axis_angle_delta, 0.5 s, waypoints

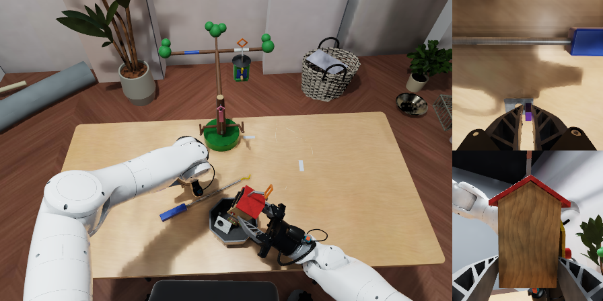R 358 -53 204, 37 81 46, 91 -42 0, 50. L 543 132 22, 26 16 -95, -50 86 1, 7. Camera 5 -15 974, 57 1 -82, 1 -100 -1

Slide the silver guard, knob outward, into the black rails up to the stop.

right position: 0.1 0.0 -0.1; rotation: 0.74 0.67 0.10 0.1; gripper: 0.9
left position: 0.0 0.3 2.0; rotation: 0.63 -0.20 0.75 0.1; gripper: 0.0
